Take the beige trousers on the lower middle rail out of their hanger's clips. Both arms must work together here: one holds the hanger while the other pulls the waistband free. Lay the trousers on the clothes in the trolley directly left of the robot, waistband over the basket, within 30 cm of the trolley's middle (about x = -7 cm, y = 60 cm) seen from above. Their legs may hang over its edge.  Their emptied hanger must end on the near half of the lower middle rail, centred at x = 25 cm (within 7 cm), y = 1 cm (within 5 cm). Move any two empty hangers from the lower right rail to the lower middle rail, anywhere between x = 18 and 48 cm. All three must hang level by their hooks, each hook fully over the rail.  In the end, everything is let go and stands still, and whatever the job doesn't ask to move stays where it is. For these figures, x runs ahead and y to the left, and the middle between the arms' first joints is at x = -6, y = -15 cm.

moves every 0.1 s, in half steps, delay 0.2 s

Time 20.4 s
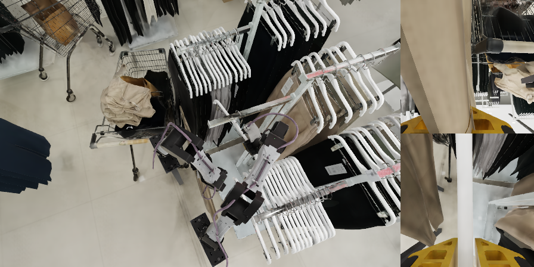C569 R553733328472588539584503555012 L493756325477563574404499471009

R501504506505490503490 L468482588507500490492
L467482589510500490492
R499502504 L479484566507502493492
R501502503 L478484567510502492492
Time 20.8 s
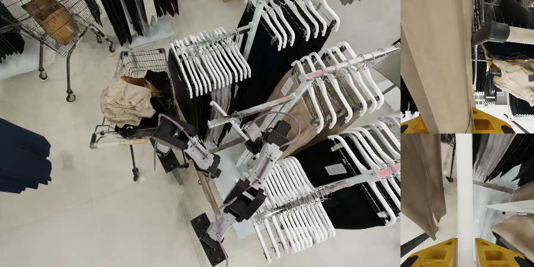C569 R553734329469587538579502561012 L487755338477562575405503468009

L476486573511502491492
L471484577511500491492
L470478582515500489492
L471476584517498483492
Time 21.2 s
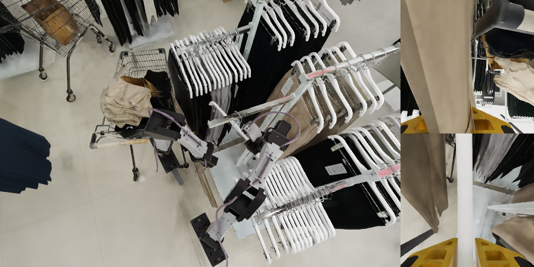C569 R553734329468587538578502562012 L483754347478562576406507467009

L477478565516500487492
R507480493504504498518 L478474560518500488492
R516462484506508495518 L477476562520498485492
R521440470510516492516 L475474561520496482492
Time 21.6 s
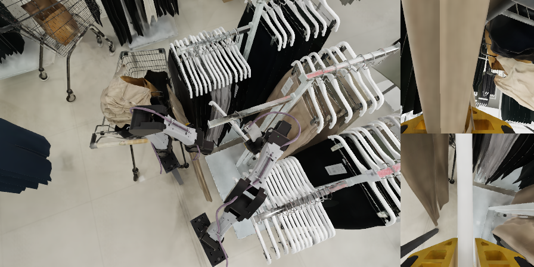C569 R553734329467586538578502562013 L478752359481560577409518463009

R522416457512522489500 L476474556521496488492
R513418460512520489500 L479478541517498497492
R509424455508530491500 L478478538517498497492
R507442444502540497500 L477480540516496494492
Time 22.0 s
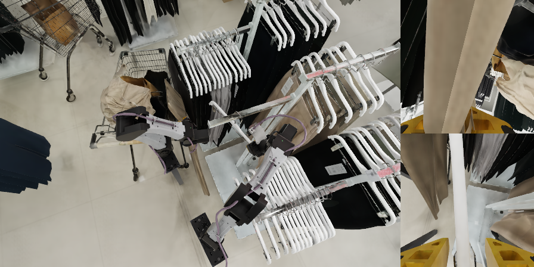C569 R558728326471585543582499557030 L476750367485558580413532461009

R510450434497552501500 L475480543517494490492
R515444430497558498500 L472478544517492493492
R513442429497560498506 L470480543516492494492
R514444427496560499506 L473482542515492493492
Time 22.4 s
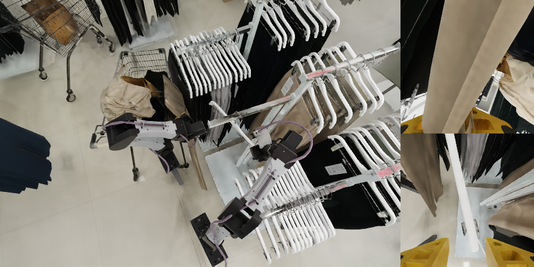C569 R560719318482585550591496541030 L474749373488555583418541461009

R514450427497562501505 L473484542511494491492
R514456424496562502500 L473486542511494488492
R507462422497562505500 L474480545510494485492
R507464420498562506500 L476474549511494481492
